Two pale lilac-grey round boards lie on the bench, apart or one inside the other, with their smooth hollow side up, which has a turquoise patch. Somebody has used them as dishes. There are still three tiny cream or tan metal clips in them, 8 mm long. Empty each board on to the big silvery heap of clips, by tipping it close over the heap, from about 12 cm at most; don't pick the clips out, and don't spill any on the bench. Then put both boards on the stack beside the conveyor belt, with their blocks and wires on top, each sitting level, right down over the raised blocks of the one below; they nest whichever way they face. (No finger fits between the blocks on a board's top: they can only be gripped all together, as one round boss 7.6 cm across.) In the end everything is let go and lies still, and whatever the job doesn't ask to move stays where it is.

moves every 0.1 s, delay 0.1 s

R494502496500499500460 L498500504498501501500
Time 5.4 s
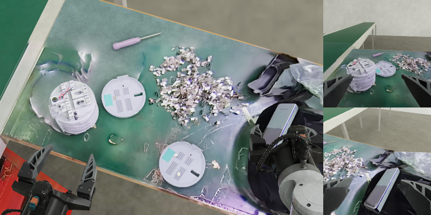C566 R556730341499559581600501501079e580712216 L454727328525526593597499474079e421703190

R487504493500498500460 L496501508495503503500
R471509484500495500460e510491489 L492498518491506505500
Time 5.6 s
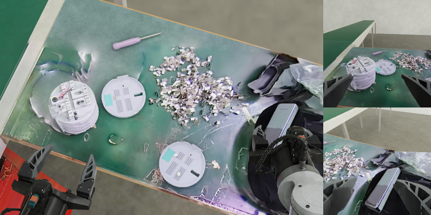C566 R554730340498559581600501502047e580712215 L453728329527531591596500472079e419705192

R460512478501493500475e513488486 L488498525488509507500
R454518473500491499487 L483494533487511510500
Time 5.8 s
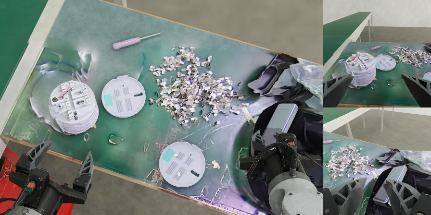C566 R547732336494557582600501507025e582710213 L451729333532542585594500465079e414708201

R452521472499491499500 L480496536485511511500
R456526474499492500500 L479494539484511511500
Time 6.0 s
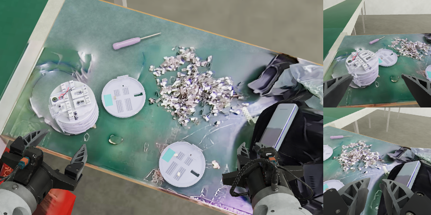C566 R538736330490557581599500513022e583709210 L447730339535555576590501457079e405710215

R461529477499493501500 L480496539484512511500
R467532480499495500500 L482496537486511510500e438443581
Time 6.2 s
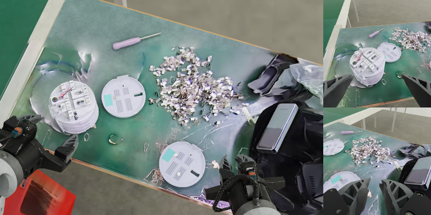C566 R530741325486557581598500517022e582709208 L444730346538567564586501449079e395705231

R472532482499496500500 L483499532486510510500e446428572
R480524487499497501500 L483502522489507509500
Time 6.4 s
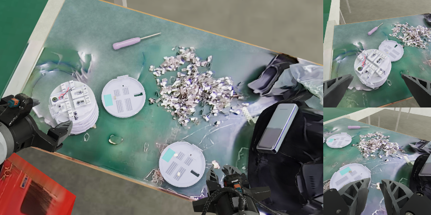C566 R525747322484557581598499520022e582709207 L441730352539575553581499442079e384694245

R487516491 L487500516494503506500
R493507496 L497501506497502502500
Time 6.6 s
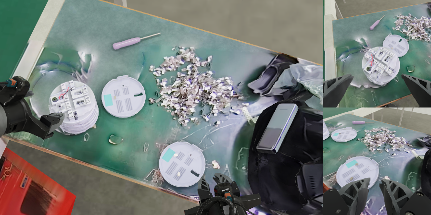C566 R522750320483557580598500521022e581709206 L439730355537579549580500440079e380687252

R497503498 L499500502
hold
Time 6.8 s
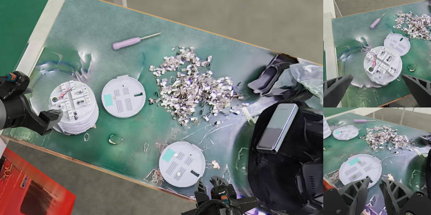C566 R521751320482557580598500521022e581709206 L438730356537580548579500439079e380685253

hold
hold
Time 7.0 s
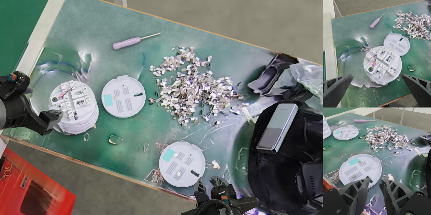C566 R521751320482557580598500521022e581709206 L438730356537580548579500439079e380685254

R500502505
R500503511
R498504522
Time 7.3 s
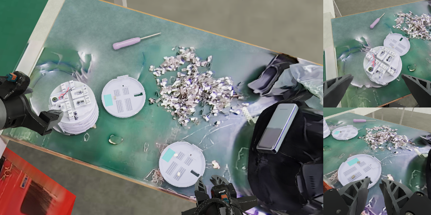C566 R522752322483557580598500521022e580710208 L438730356537580548579500439079e380685254

R498506531
R498508531
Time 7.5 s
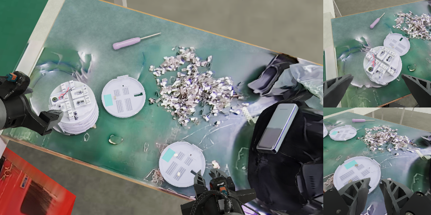C566 R521753327482558580598500521022e578712212 L438730356537580548579500439079e380685254

R499509527
R498510518
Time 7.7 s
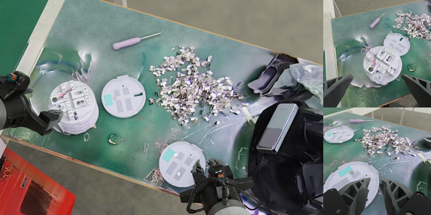C566 R521756333482558580598500521022e576714216 L438730356537580548579500439079e380685254

R499511511
R498509505500499500495
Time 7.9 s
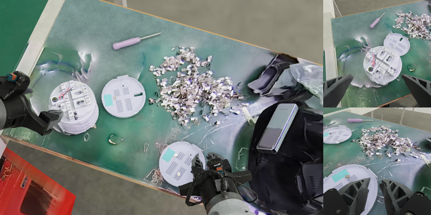C566 R520758335483557580598500521022e575715218 L438730356537580548579500439079e380685254

R499506503500499499495
R499502502500500500495
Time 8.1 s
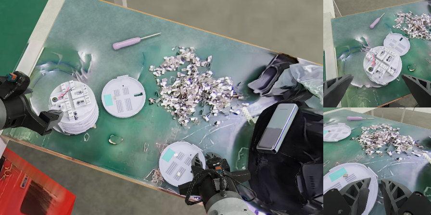C566 R521759336482557580598500522017e575715219 L438730356537580548579500439079e380685254

R498501500500500500495
R499500500500500500495
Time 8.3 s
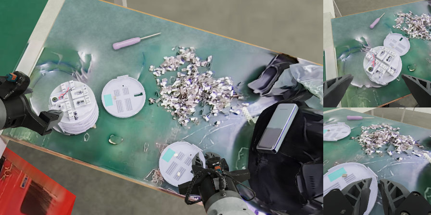C566 R520759336482558580598500522014e575715219 L438730356537580548579500439079e380685254

R499500500500500500495
R499500500500500500495
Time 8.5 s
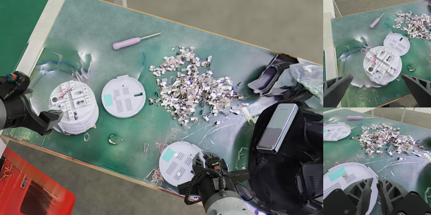C566 R520759336483557580598500522010e575715219 L438730356537580548579500439079e380685254

R500500500500500500495
R500500500500500500495
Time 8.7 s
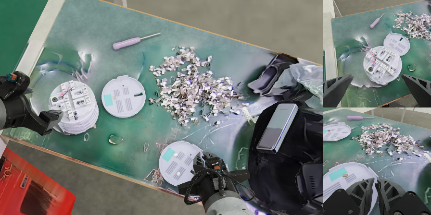C566 R520759336483557580598500522008e575715219 L438730356537580548579500439079e380685254

R500500500500500500495
R500500500500500500495
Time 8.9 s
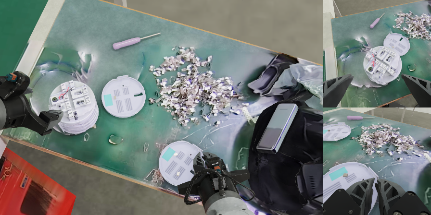C566 R520759336483557580598500522008e575715219 L438730356537580548579500439079e380685254

R500495500
R500491500
R501482505501499500493
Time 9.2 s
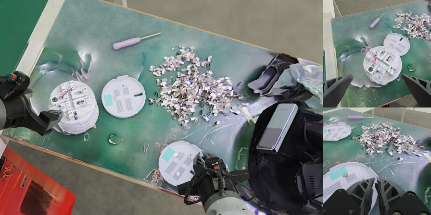C566 R520758335482558580598500522008e575715219 L438730356537580548579500439079e380685254

R503476509501499499493 Le493485503
R508474525503497496493 Le492481503
